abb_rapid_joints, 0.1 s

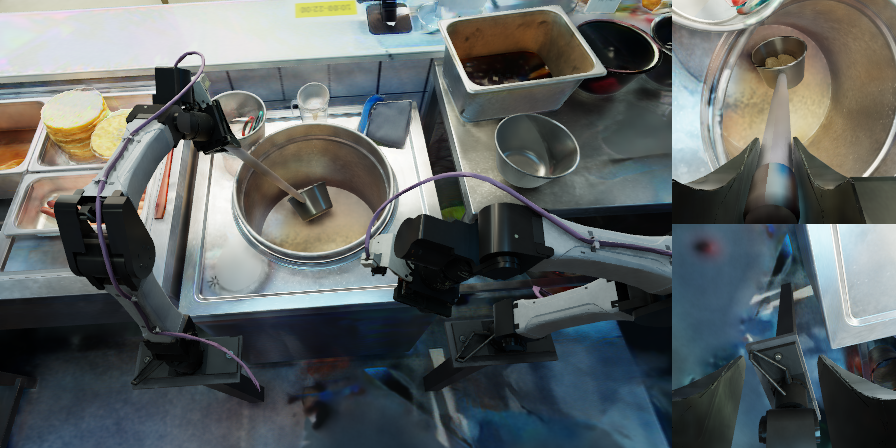R joints 78 67 73 -76 1 3, 43 -140 475, 8 35 -93, 96 -27 -1, 54. L joints -6 103 89 -37 14 -20, 445 237 441, 58 -31 -75, 2 -92 40, 24. Camera -171 20 1152, 48 -2 -88, -6 -100 -2
T_ROB_R: MoveAbsJ [77.7,66.5,73.4,-75.9,0.6,3.2], vmax, fine, tool0;
T_ROB_R: g_MoveTo 54.1;
T_ROB_L: MoveAbsJ [-6.1,102.7,89.4,-37.4,14.4,-19.9], vmax, fine, tool0;
T_ROB_L: g_MoveTo 24.0;

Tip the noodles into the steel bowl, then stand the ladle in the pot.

T_ROB_R: g_MoveTo 55.6;
T_ROB_L: MoveAbsJ [-4.7,100.8,94.4,-41.5,18.2,-18.8], vmax, fine, tool0;
T_ROB_L: g_MoveTo 0.0;
